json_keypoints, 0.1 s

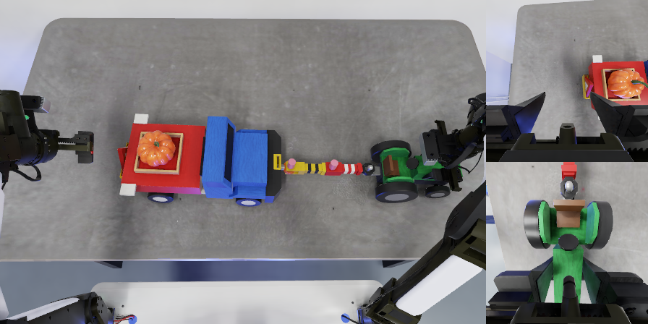R 323 -450 83, 1 16 -99, 100 -6 0, 46. L 331 345 207, 49 -3 -87, -7 -100 0, 88. Camera 9 -5 835, 41 -1 -91, -1 -100 1
{"right": {"points": [322.3, -469.0, 201.9, 290.4, -447.9, 83.5, 356.2, -451.9, 83.4]}, "left": {"points": [272.1, 348.8, 311.2, 327.4, 291.4, 206.6, 334.6, 398.9, 206.9]}}

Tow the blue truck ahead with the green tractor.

{"right": {"points": [323.4, -470.2, 200.7, 278.6, -450.1, 82.0, 370.2, -455.8, 82.0]}, "left": {"points": [272.1, 348.8, 311.3, 327.4, 291.2, 206.7, 334.6, 399.1, 207.0]}}
